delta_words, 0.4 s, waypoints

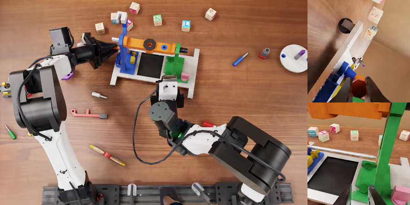R 34 781 320, -2 25 97, 100 -4 3, 18. L -150 822 462, 85 32 43, 8 -86 50, 15. Camera 886, -1 95 30, 100 1 0

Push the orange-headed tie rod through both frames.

R left 6 down 13 away 24 tipaway 3 ccw 5 tipright 36 close 1 L tipaway 0 close 14
